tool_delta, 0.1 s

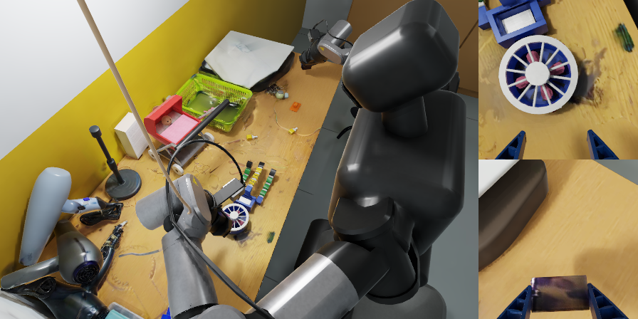R 311 795 1120, -12 79 60, 98 0 20, 41. L -45 744 333, 32 90 28, 67 0 -75, 45. Camera 866, 0 81 59, 100 0 0

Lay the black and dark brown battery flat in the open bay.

R491492491503500496459 L500500500500500500501
